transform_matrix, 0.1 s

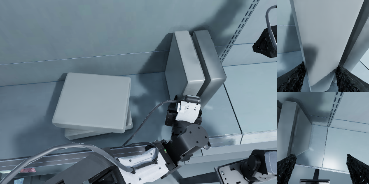R 280 -358 313, 48 1 -88, 0 -100 -1, 94. L 257 -150 122, 87 -45 -20, -45 -89 5, 54. Camera 43 60 677, 45 -11 -89, -24 -97 0
right matrix: 0.875 0.005 0.484 0.280 0.002 -1.000 0.007 -0.358 0.484 -0.005 -0.875 0.313; gripper: 0.094
left matrix: 0.204 -0.445 0.872 0.257 -0.048 -0.894 -0.445 -0.150 0.978 0.049 -0.204 0.122; gripper: 0.054

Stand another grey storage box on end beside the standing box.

right matrix: 0.875 0.005 0.484 0.279 0.002 -1.000 0.007 -0.358 0.484 -0.005 -0.875 0.313
left matrix: 0.188 -0.439 0.878 0.255 -0.019 -0.896 -0.444 -0.176 0.982 0.067 -0.177 0.125; gripper: 0.020
